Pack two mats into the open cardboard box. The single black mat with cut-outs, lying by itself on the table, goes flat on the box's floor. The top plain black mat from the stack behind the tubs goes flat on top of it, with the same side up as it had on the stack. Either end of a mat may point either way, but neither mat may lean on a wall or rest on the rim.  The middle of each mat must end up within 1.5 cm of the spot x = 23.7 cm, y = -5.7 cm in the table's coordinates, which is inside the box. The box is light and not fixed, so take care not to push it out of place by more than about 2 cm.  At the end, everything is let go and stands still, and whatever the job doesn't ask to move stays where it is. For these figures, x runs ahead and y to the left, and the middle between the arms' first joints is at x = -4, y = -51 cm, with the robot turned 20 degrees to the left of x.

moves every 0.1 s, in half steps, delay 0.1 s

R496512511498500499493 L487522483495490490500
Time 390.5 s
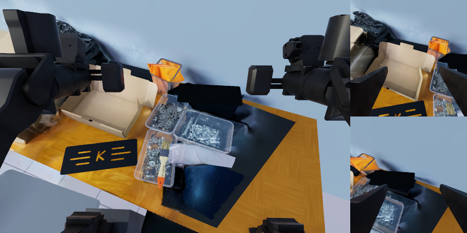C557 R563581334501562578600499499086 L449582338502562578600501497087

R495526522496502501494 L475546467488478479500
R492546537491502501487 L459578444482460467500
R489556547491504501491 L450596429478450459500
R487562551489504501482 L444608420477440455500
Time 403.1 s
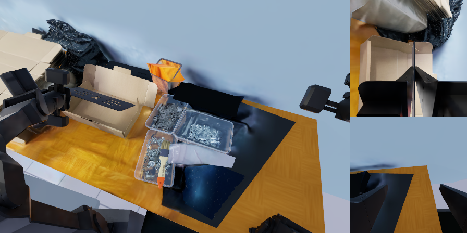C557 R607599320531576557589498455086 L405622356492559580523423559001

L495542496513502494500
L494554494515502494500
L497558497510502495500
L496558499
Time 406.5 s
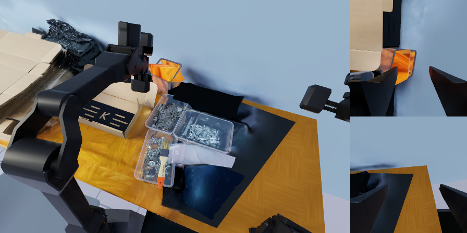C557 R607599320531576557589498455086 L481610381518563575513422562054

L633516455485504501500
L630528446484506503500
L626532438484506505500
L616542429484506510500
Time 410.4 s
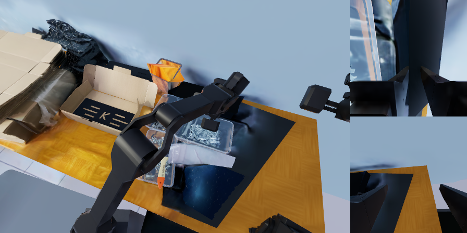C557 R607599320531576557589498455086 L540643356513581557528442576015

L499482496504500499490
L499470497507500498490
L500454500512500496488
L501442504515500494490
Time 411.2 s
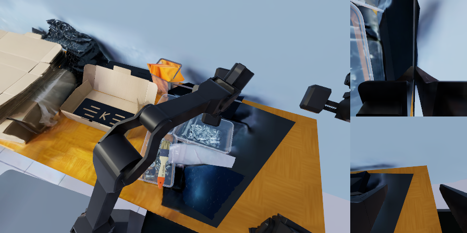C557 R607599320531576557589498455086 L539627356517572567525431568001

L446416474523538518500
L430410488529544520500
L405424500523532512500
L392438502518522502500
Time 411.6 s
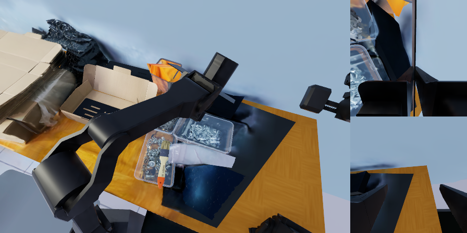C557 R607599320531576557589498455086 L527609351528563573550426545001

L380462505509506490500
L375478503503498484500
L372494500499492485500
L373502496496490486500
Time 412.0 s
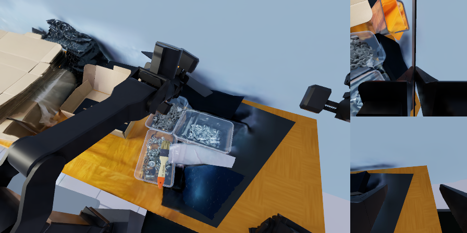C557 R607599320531576557589498455086 L503601352535556575546420539001

L372514491496488492500
L373520490495488496500
L373530488496488501500
L375532488497486503500
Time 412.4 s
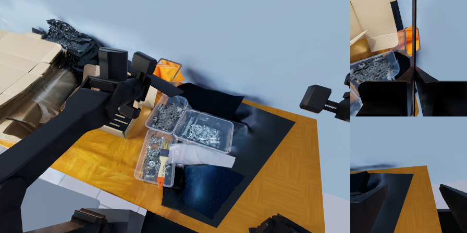C557 R607599320531576557589498455086 L477604351531557576538419545001

L380544486493484502500
L379546485491482501500
L381550484491482497500
L384550483491480495500
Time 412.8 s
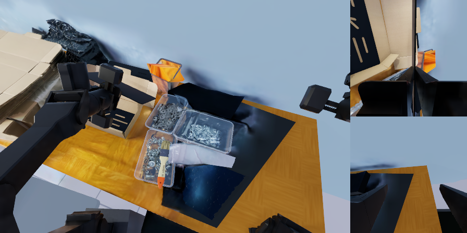C557 R607599320531576557589498455086 L452613348521561577532422553001

L409544483494482494500
L429536485494486494500
L467518491497494497500
L491504497
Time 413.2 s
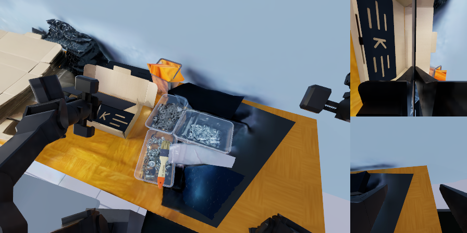C557 R607599320531576557589498455086 L435621345515563576523423560001

hold
hold
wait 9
L499518502
L499534504503502499500
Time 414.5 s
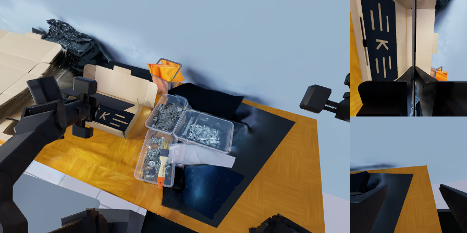C557 R607599320531576557589498455086 L434621345515564576523423560001

L499554504501504498500
L499564504
L500560500
L500552500
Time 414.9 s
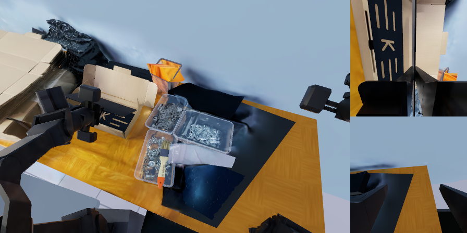C557 R607599320531576557589498455086 L434632345517563576523423559001

L497540495
L497532491
L496524488
L494520485
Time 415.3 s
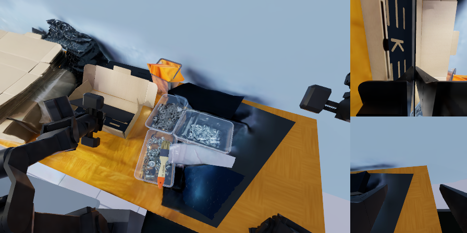C557 R607599320531576557589498455086 L434639344517563576524422559001

L498508493500500500515
L503502499498500499515
L502500501497500501512
hold
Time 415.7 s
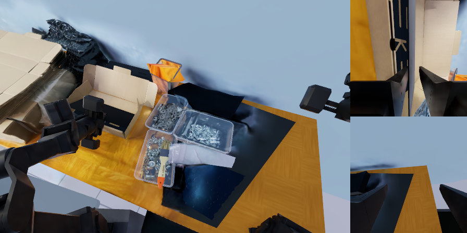C557 R607599320531576557589498455086 L433640343517563576524423559016

hold
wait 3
L497490489
L495478477
L492454466497500501518
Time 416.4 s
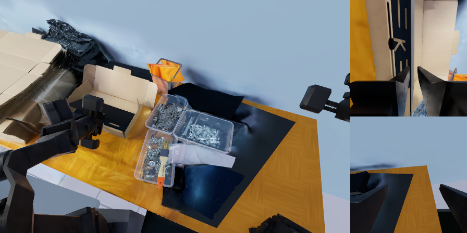C557 R607599320531576557589498455086 L433639342517563576524423559013

L491434463496500501518
L492416468491500501531
L492410474491500503522
L494420481492502504527
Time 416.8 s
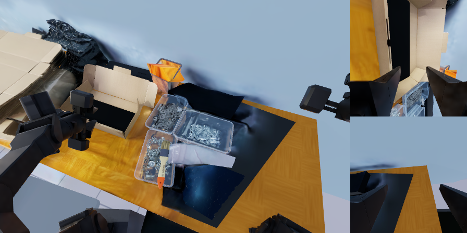C557 R607599320531576557589498455086 L431627336516565574524425561043

L492438485492500504511
L496470492495500503507
L501492498
hold
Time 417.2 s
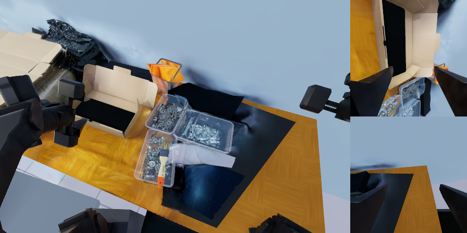C557 R607599320531576557589498455086 L430614334515569571526428565069

hold
hold
hold
hold
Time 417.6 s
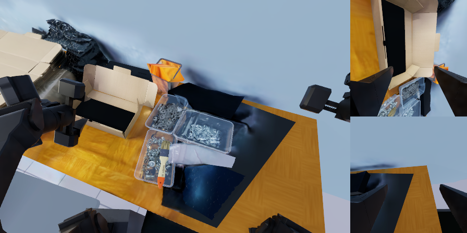C557 R607599320531576557589498455086 L430614334515569571527428565069

hold
hold
hold
hold
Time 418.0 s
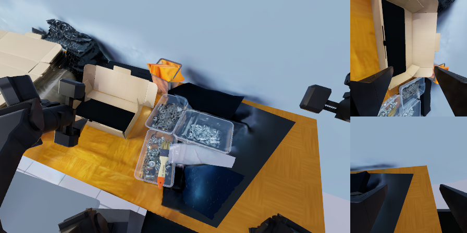C557 R607599320531576557589498455086 L430615334515569571527428565069

hold
hold
hold
hold
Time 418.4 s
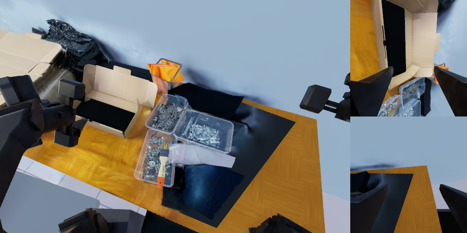C557 R607599320531576557589498455086 L430615334515569571527428565069

done
